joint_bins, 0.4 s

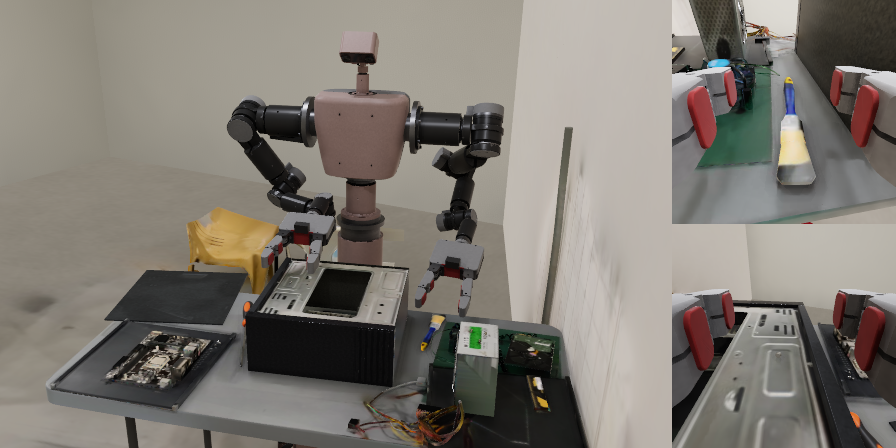R joints -112 118 -153 76 -114 -61 -96, 540 -84 211, 99 2 -13, 2 -100 1, 106. L joints -27 -114 111 -121 54 -9 -21, 412 313 72, 94 -13 -31, -14 -99 0, 106. Camera 2072 432 912, -91 -23 -34, -24 97 0

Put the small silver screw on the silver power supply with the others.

126 129 126 133 130 129 122 255 128 128 128 128 128 128 128 254
